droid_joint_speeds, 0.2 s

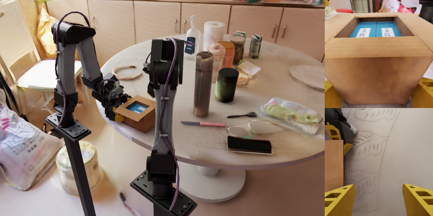R joints 36 117 94 -52 -24 -55, 325 55 100, -3 47 -88, 100 7 0, 57. L joints 1 103 18 14 78 71, 199 104 33, 10 -97 -20, -99 -10 1, 72. Camera -427 -637 730, 61 54 -57, 66 -75 0

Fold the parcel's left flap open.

[0.14, -0.40, -0.52, 0.17, -0.03, 0.15, 0.84, 0.00, 0.04, 0.03, -0.07, 0.12, 0.08, 0.40]
